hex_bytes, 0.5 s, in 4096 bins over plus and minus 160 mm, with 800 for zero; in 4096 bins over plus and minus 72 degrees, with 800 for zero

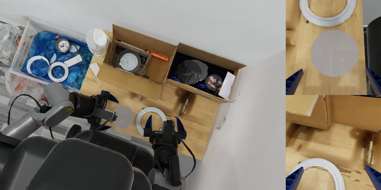R 97 1125 -21, 2 68 73, 100 4 -7, 101. L -119 1159 1, 56 81 -17, -29 0 -96, 102. Camera 1199, 1 100 7, 100 -1 0

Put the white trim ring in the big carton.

6BE8557917C67E07ED00180080080080080080000A
